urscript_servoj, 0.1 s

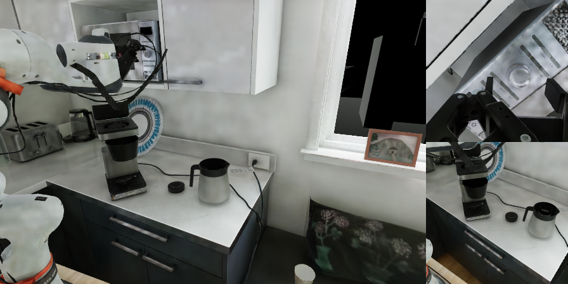R joints 24 -26 -25 -113 -102 173 46, 614 -15 652, 99 -12 0, 9 71 -70, 63. Camera -294 -694 649, 87 33 -35, 35 -94 -2
servoj([0.4106, -0.4605, -0.4366, -1.9732, -1.7741, 3.0148, 0.8056])
rq_move(71)

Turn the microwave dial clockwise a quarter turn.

servoj([0.4252, -0.4058, -0.4349, -1.9258, -1.7328, 3.0167, 0.7762])
rq_move(74)
